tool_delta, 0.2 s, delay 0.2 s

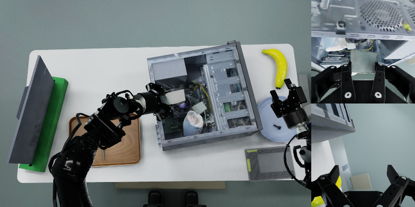R 415 1054 339, -30 10 95, 24 -95 17, 88. L 19 1065 290, 66 69 29, -33 -8 94, 45. Camera 1252, -3 97 25, 100 3 0

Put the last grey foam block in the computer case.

L506496546501500500478
